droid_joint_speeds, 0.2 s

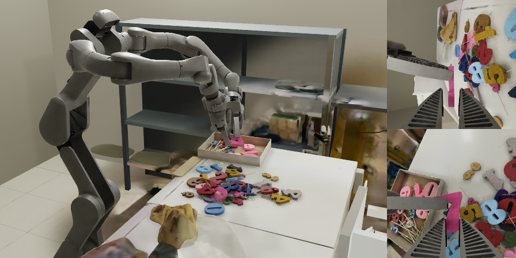R joints 41 -40 -94 -83 146 -55 -38, 573 -20 158, 18 39 -90, 31 -89 -33, 25. L joints -34 50 118 -73 27 -39 27, 603 19 156, 32 -89 -32, -8 31 -95, 32. Camera 1018 -1670 832, -32 88 -34, 94 34 0

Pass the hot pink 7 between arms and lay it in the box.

[0.00, 0.00, 0.00, 0.00, 0.00, 0.00, 0.00, 0.83, 0.01, 0.01, 0.00, -0.02, 0.00, 0.01, 0.00, 0.80]
